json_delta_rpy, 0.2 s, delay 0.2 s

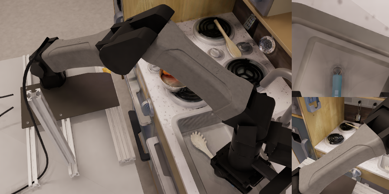R 355 -342 26, 5 -18 -98, -94 -35 2, 32. Camera 101 -533 675, 17 56 -81, 96 -29 0

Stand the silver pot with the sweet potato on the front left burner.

{"arm": {"position": {"x": -5.4, "y": 10.7, "z": 23.7}, "rotation": {"roll": -0.3, "pitch": -1.3, "yaw": 7.7}}}
